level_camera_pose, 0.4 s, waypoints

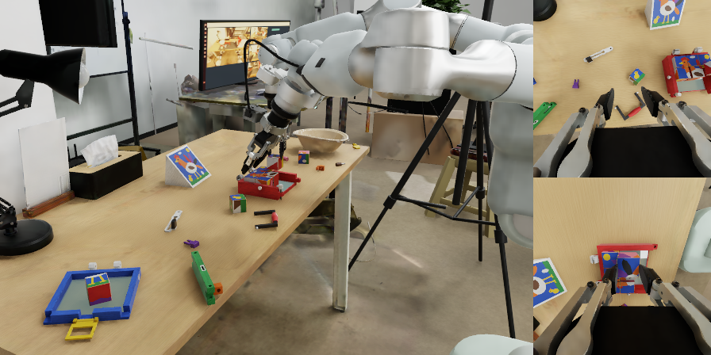R 26 390 1296, 0 100 1, 90 0 -44, 38. L -39 342 1033, -44 85 27, 46 -5 89, 46. Camera 484, 0 33 94, 100 0 0
R506598574500600501590500456038 L490585508456585527546495589046

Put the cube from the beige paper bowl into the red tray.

R508600575500600501590501456027 L490585508456585527546496589047
